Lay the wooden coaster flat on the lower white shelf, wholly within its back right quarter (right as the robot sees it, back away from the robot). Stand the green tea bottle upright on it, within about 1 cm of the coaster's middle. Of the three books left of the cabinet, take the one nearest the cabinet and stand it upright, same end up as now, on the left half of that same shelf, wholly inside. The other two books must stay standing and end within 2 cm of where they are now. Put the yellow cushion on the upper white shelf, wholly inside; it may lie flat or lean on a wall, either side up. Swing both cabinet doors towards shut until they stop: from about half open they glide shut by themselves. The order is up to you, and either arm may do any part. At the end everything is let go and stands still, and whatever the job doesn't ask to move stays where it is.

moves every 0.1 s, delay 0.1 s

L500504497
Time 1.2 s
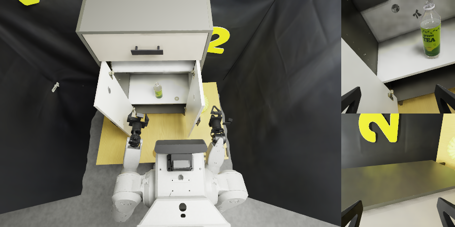C571 R569767350500534594504594466089e543795204 L443770347499536593595530489089e428792196

L501511494
R500498499 L502521488499502499500
L503530483498503498500
L503538478497503498500
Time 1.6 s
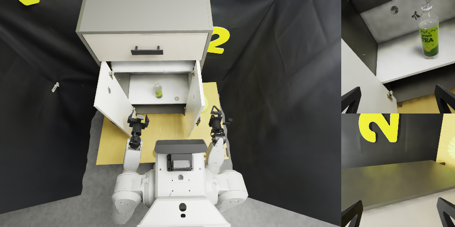C571 R569767350500534594504594466089e543795204 L444772344501534594595530488089e428790192

L503540477496503498500
L503538477497503497500
L502538478497503497500
L502538477497503498500
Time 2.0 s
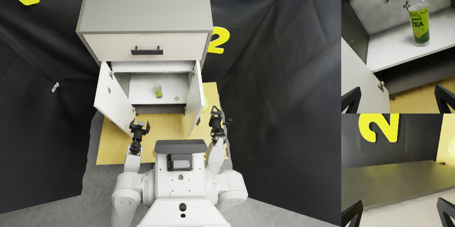C571 R569767350500534594504594466089e543795204 L445784337506535593595527484089e429784180

L503538477497503498500
L503538477497503498500
L503538477497503498500
L503538477497503498500
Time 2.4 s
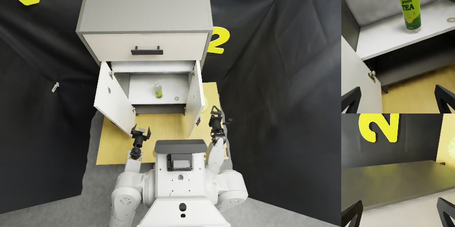C571 R569767350500534594504594466089e543795204 L446797330510536593595524480089e429778171

L505537476497503498500
L505537476497503498500
L504537476497503498500
L503537476497503498500
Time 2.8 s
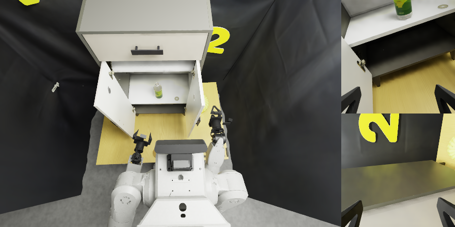C571 R569767350500534594504594466089e543795204 L448809322515537592595522476089e429773165

L504537476497503498500
L504537476497504498500
L504537476497504498500
L502536477497503498500
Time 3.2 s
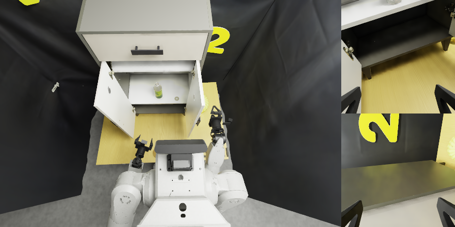C571 R569767350500534594504594466089e543795204 L450821314520537591594519472089e429769161

L503536476497503498500
L504536476497503498500
L504535476497503498500
L503535476497503498500
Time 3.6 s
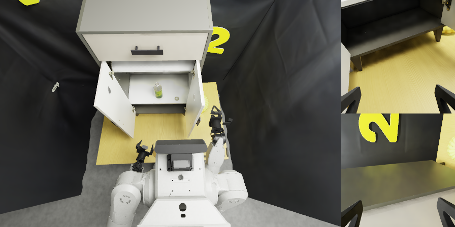C571 R569767350500534594504594466089e543795204 L452835306525539589593515467089e428768160

L503535476497503498500
L503536476497504498500
L504535476497504498500
L503535477497503499500
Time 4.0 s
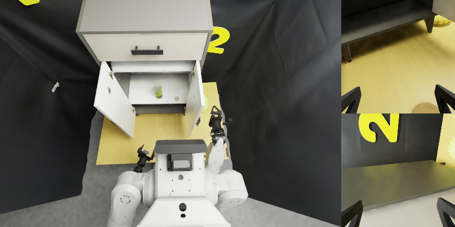C571 R569767350500534594504594466089e543795204 L453846298530539587592512463089e428767159

L502534478498503499500
L503534477498503498500
L503534478498503498500
L503534479498503499500
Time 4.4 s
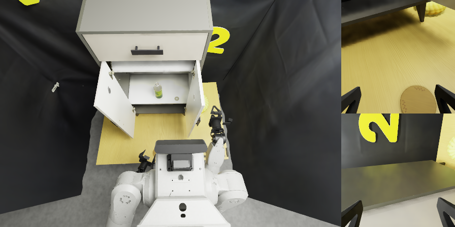C571 R569767350500534594504594466089e543795204 L455859289534540585591509459089e428768160

L503534479497503499500e492505508
L503534481497503498500e492506510
L501533482498503499500
L499534489499502500500
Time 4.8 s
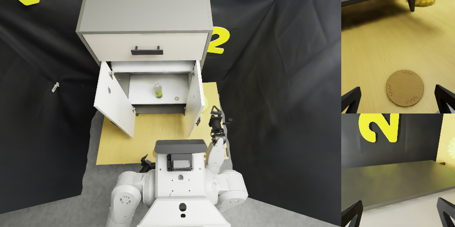C571 R569767350500534594504594466089e543795204 L457872282539542582589505455089e427770163

L503534492499502499500
L507534498
L506530502
L504522503e500512516
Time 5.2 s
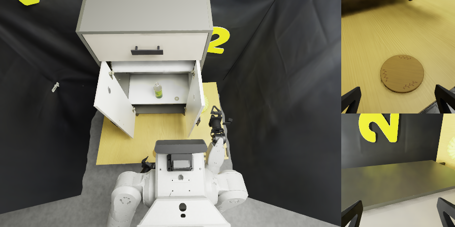C571 R569767350500534594504594466089e543795204 L457884279540542581589504454089e428775168

L503517503e498510514
L502516503
L498516504
L500512504
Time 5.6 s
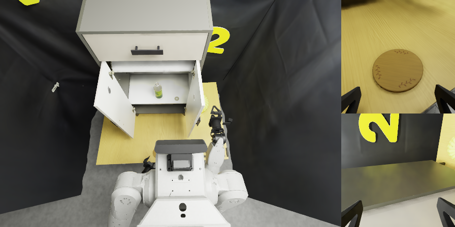C571 R569767350500534594504594466089e543795204 L459891280541542581588504453089e429780173

L502509502
L503509500
L503509499
L502509500
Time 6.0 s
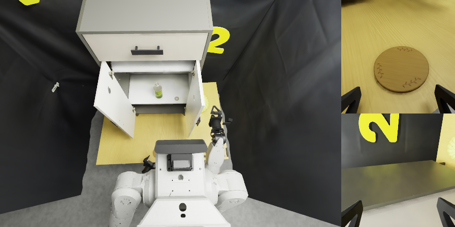C571 R569767350500534594504594466089e543795204 L459894282541542581588504454089e430782176

L502509501
L502507500
L501504499
L501502498
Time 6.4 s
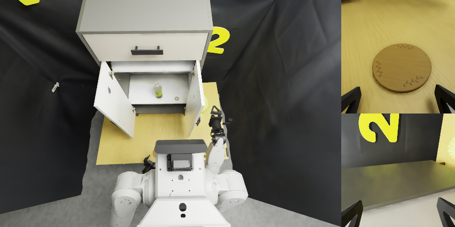C571 R569767350500534594504594466089e543795204 L459896283541542581589504454089e431783178

L501502497
L501502497
L501502497
L501502497
L501501498
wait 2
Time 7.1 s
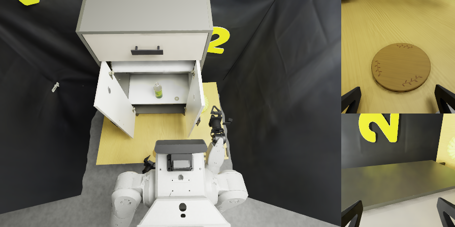C571 R569767350500534594504594466089e543795204 L460897283541542581588504454089e431784178

L501501501
L502502502
L504505504
L505507507
L507507510500500500500
L507506510
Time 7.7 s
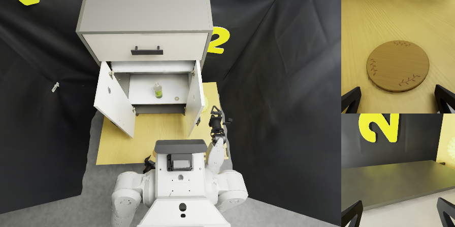C571 R569767350500534594504594466089e543795204 L461899283541543581588504453089e432785180

L506504511
L505502511
L505501511
L505501511
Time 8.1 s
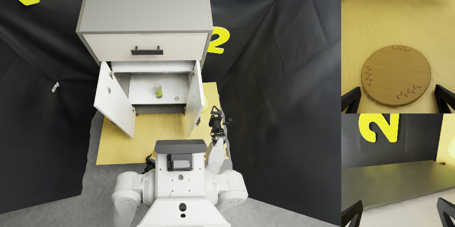C571 R569767350500534594504594466089e543795204 L464900287541542581588504453089e434787183

L505502511
L505502511
L503501508
L502502505
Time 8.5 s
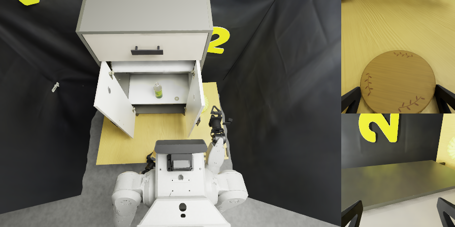C571 R569767350500534594504594466089e543795204 L465900290541541581588504453089e435788184

L500500500500500500500
L500500500
hold
hold
hold
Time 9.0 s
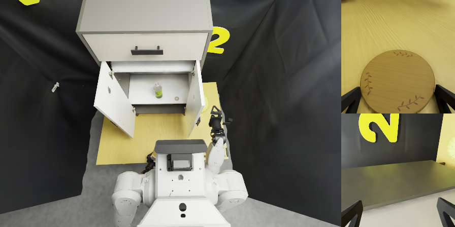C571 R569767350500534594504594466089e543795204 L465900290541541581588504453089e435788185

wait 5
L500500500499500500494
L500500500499500500494
L499500500500500500488
L499500500500500500494
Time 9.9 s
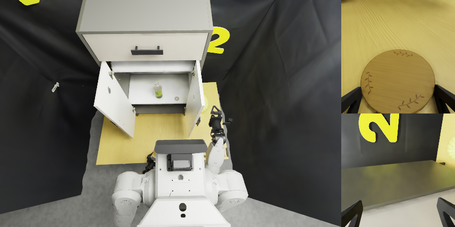C571 R569767350500534594504594466089e543795204 L466900290542541581588504453087e435788185

L499500500500500500488
L499500500500500500494
L499500500500500500494
L500496500500500500494
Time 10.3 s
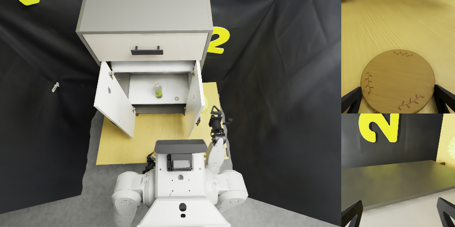C571 R569767350500534594504594466089e543795204 L466900290542541581588504453086e435788185

L500491500500500500504
L500481501499500500500
L499474498
L498478496
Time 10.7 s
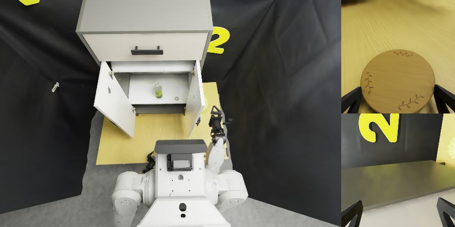C571 R569767350500534594504594466089e543795204 L467895292542542581588504453086e434787182

L498486496
L499494498
L499496500
L499498500
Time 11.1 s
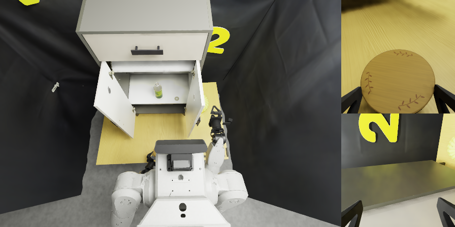C571 R569767350500534594504594466089e543795204 L466890291542542581588503453086e432784178

hold
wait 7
L502494505
L504488509500499501500
L510474521
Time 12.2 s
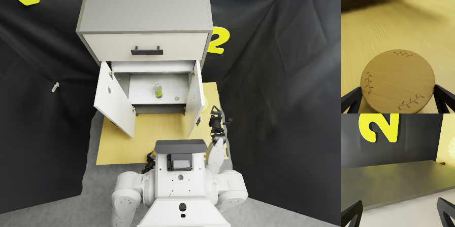C571 R569767350500534594504594466089e543795204 L467889292541542581588503453086e432783178

L514463529500497500500
L518454535501497499500
L518452537502497500500
L520454535501497500500
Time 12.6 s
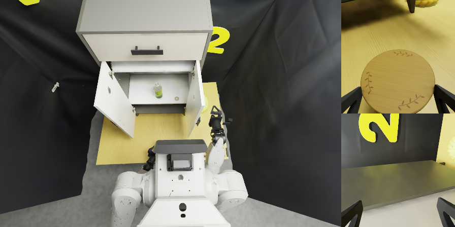C571 R569767350500534594504594466089e543795204 L471875303539543582589504455086e433782176

L520453535501497500500
L519453537501497500500
L519452538501497500500
L520452539501497499500
